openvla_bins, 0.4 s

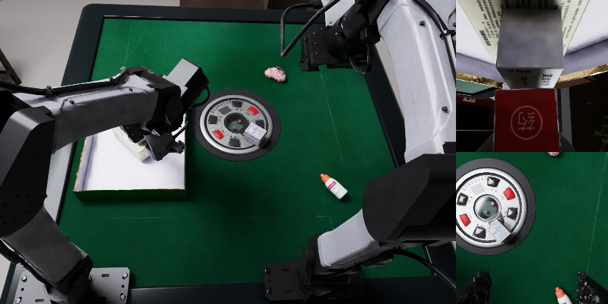R 167 -165 618, -15 10 98, 98 -11 16, 58. L -208 -80 723, -56 -10 82, -70 59 -40, 24. Camera 704, 7 -52 -85

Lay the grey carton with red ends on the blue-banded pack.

128 128 128 128 128 128 158 127 131 133 125 127 129 60
